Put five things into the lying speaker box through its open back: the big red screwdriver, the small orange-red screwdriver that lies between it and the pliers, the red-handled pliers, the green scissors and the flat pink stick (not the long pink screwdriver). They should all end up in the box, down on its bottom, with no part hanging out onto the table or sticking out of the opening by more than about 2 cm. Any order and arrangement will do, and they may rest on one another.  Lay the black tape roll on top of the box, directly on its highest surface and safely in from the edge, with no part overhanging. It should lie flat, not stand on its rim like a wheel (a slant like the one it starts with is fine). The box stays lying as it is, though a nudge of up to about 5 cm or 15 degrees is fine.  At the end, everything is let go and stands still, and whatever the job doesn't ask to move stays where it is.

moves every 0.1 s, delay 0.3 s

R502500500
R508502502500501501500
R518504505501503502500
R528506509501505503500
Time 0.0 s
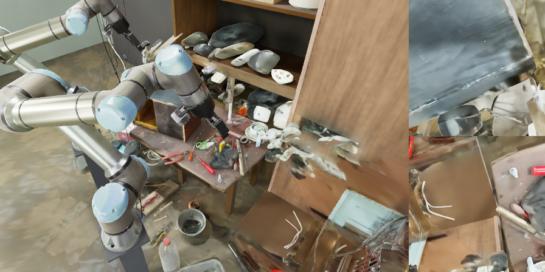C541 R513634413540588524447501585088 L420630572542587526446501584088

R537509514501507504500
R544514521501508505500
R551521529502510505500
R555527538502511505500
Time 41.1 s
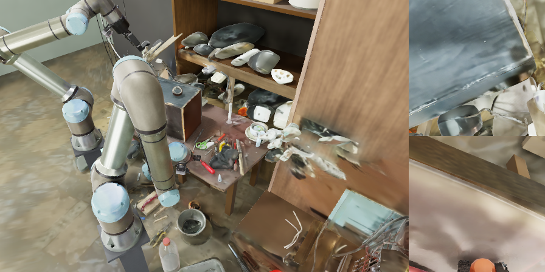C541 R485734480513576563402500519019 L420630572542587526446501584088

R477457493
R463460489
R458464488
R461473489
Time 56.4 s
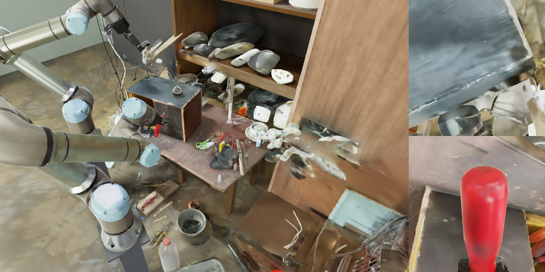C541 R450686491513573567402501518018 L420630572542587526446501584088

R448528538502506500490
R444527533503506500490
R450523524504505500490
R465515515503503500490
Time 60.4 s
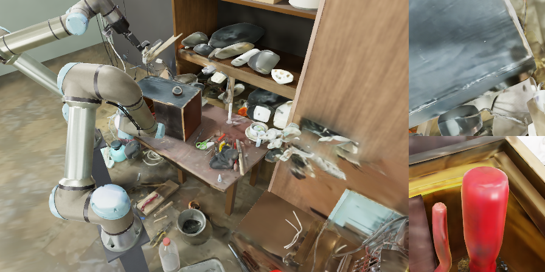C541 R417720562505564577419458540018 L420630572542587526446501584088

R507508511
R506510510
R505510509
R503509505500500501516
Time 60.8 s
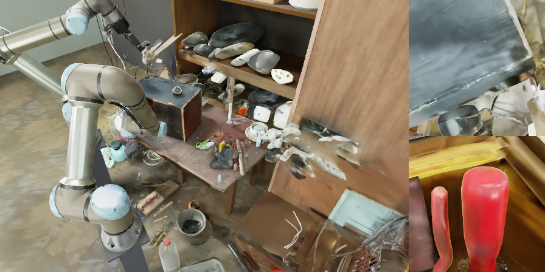C541 R419721566505564577419458540018 L420630572542587526446501584088

R502505502500500501516
R501503500500501501516
R501503499499501500509
R496493490
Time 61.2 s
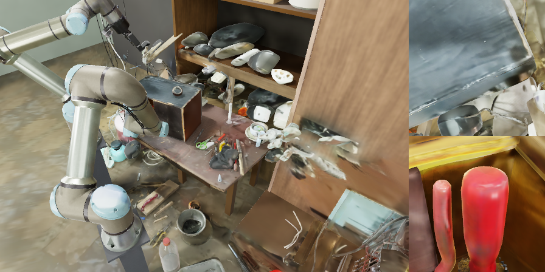C541 R420723569505564577419458540026 L420630572542587526446501584088

R491483480
R483470465
R480467458
R478464452
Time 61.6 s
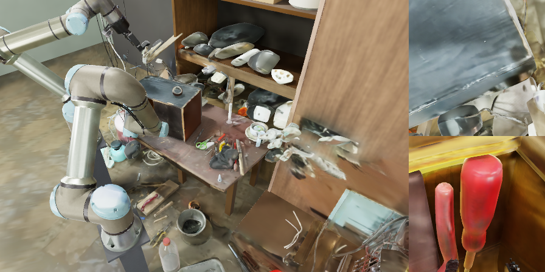C541 R419721566505564576419458541035 L420630572542587526446501584088

R479464453
R491463453
R503463453
R520463454
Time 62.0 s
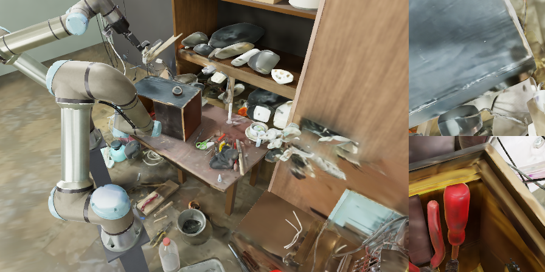C541 R411709550505564576419458541035 L420630572542587526446501584088

R526464455
R527469462
R522474468
R512486482
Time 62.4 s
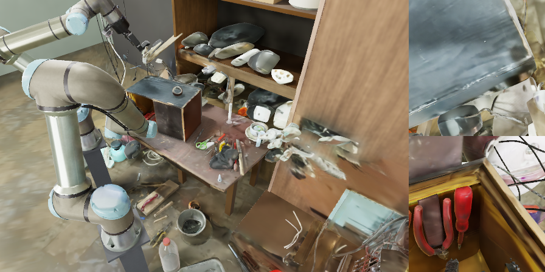C541 R415695534505565576419458541035 L420630572542587526446501584088

R506494492
hold
hold
hold
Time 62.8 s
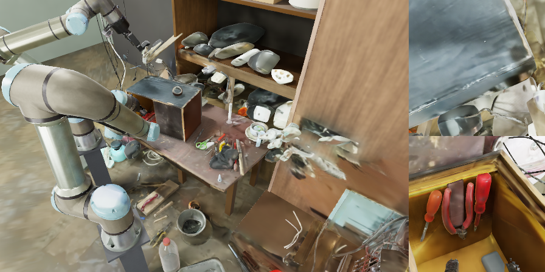C541 R420689526505564576419458541035 L420630572542587526446501584088

R507503498500500499500
R527507494498501496500
R555513487496502492500
R580518478492503489500
R596522467490504487500
R603524456489504486500
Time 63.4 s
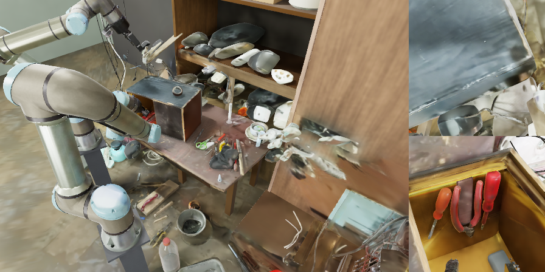C541 R429691524509566575418462543035 L420630572542587526446501584088

R603526446488504487500
R595525440488503489500
R583523439488502491500
R567520443489502493500
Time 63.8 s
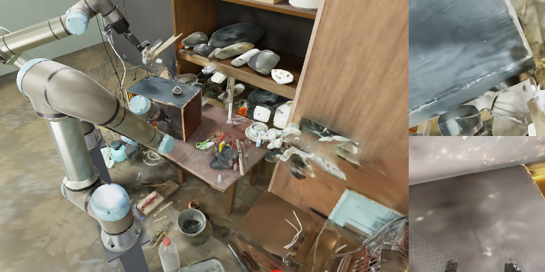C541 R464699509524572565415482550035 L420630572542587526446501584088

R549515453491501495500
R529509469495501497500
R512504486
R503501497
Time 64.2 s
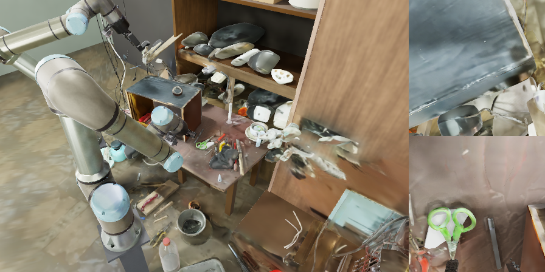C541 R490707488532578553416498554035 L420630572542587526446501584088

hold
hold
hold
R504502507
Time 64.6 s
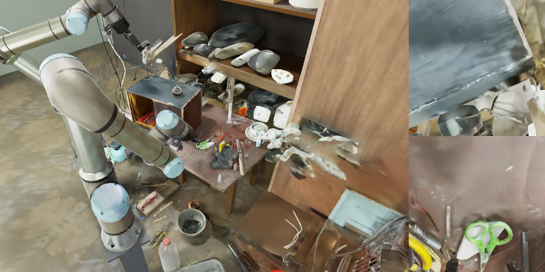C541 R493708484533579552416500554035 L420630572542587526446501584088

R515507524
R527516547
R532525562
R527531562
R517526545
R507514522
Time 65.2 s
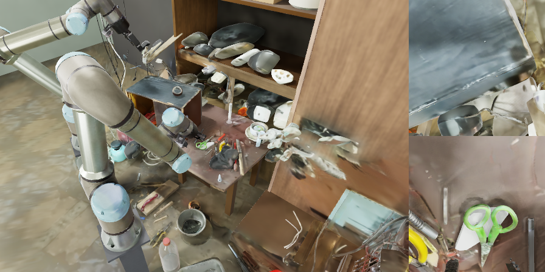C541 R501713498533579552416500554035 L420630572542587526446501584088

R502503505
hold
hold
hold
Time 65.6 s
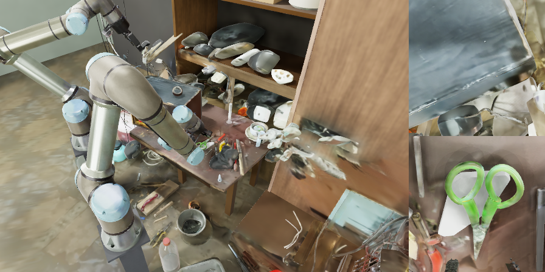C541 R505719509533579552416500554035 L420630572542587526446501584088

R500505500
R500510500
R500515501
R499517501500501500500
R499518501
R499514500
R499513500
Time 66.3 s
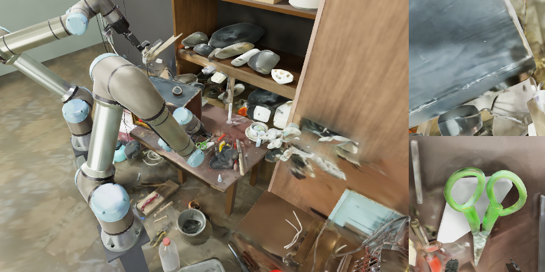C541 R505723509533579552416500554035 L420630572542587526446501584088

R499514500499501500500
R499518501
R499514501
R500510501
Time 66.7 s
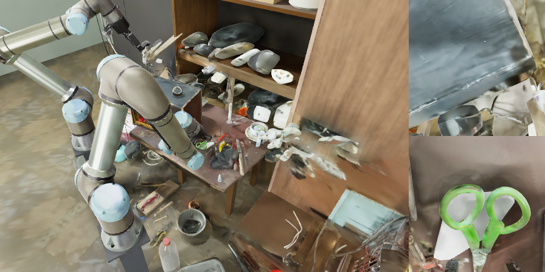C541 R505728509534579552416500555035 L420630572542587526446501584088

R500506501
R500505501500501500466
R500503501500501500466
R500502501500501500467
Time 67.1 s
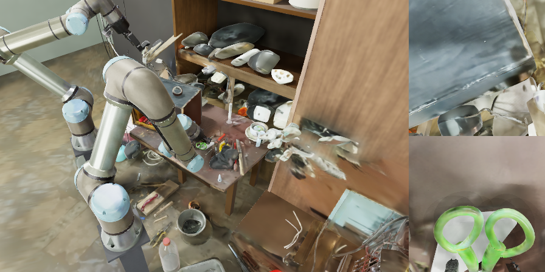C541 R505732509534579551417500556035 L420630572542587526446501584088

R500502500500500500476
R499502500500500500476
R499501500500500500476
R498487499
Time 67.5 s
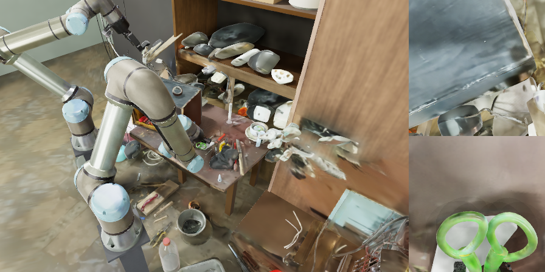C541 R505732509535579551417500556024 L420630572542587526446501584088

R497473498
R486457490
R475454482
R464456473
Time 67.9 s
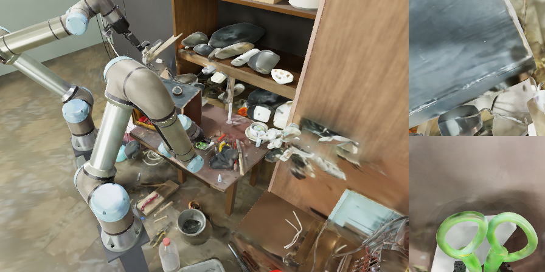C541 R504729509535579550417500556024 L420630572542587526446501584088

R461460470
R459463468
R458463469
R459463469
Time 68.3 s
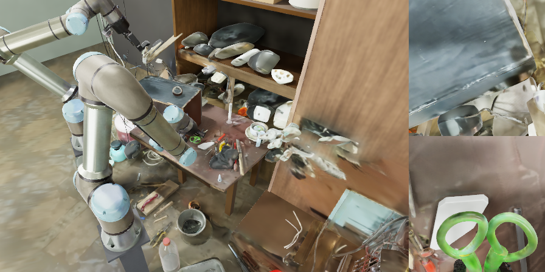C541 R494714501535579550417500556024 L420630572542587526446501584088

R458463469
R464468472
R469473477
R484485487
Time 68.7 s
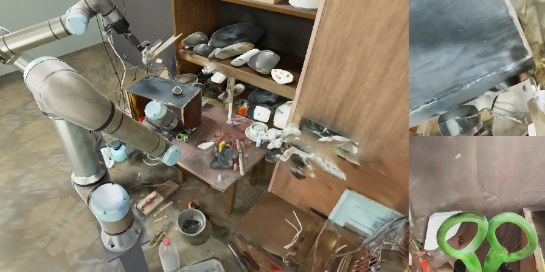C541 R478701490535579550417500556024 L420630572542587526446501584088

R493493495
hold
hold
hold
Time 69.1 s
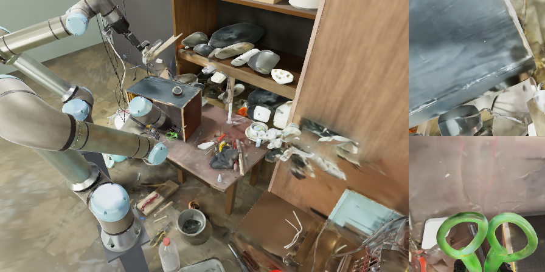C541 R471694484535579551417500556024 L420630572542587526446501584088

hold
R490501506501496500490
R462503522503487499490
R423507539506475498490
R390509545508466497490
R377509536508463497490
R385507522508467498490
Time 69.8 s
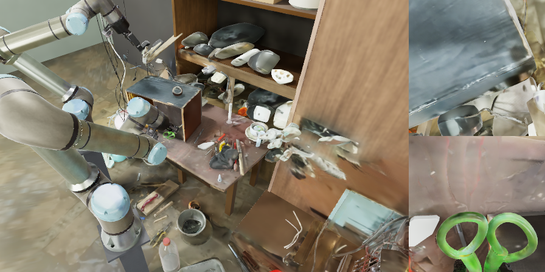C541 R459695491528577558411500545024 L420630572542587526446501584088

R419505510505477499490
R461503503503490500490
R490500500
hold
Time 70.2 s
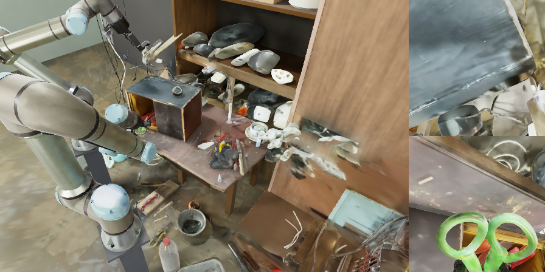C541 R419698502504570571400500505024 L420630572542587526446501584088

hold
hold
hold
R501501506499501500490
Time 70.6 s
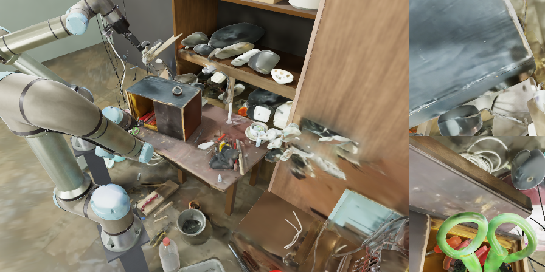C541 R417698502503569572400500504024 L420630572542587526446501584088

R507504520498505500490
R513509542497510501490
R515517560497515501490
R512524573498518500490
R506533577500520499490
R499538575501520499490
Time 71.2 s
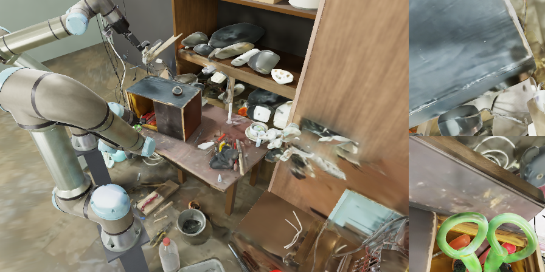C541 R421701514509572569401499514024 L420630572542587526446501584088

R493540565502518499490
R490534550503515499490
R491525530502509499490
R495511514502504500490
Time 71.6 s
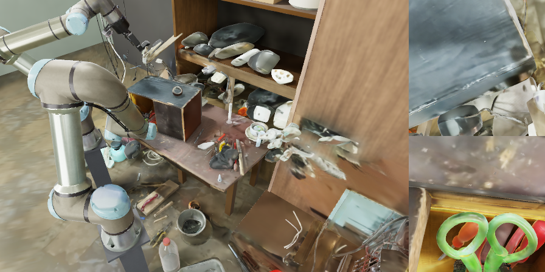C541 R422713540527571565407500538024 L420630572542587526446501584088

R499503504
hold
hold
hold
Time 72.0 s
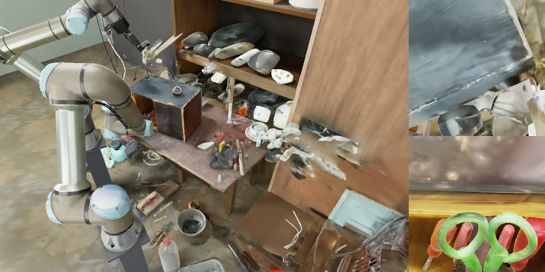C541 R420719548532569564411500545024 L420630572542587526446501584088

R502503504
R504505508
R506505512
R506504512
R506503512
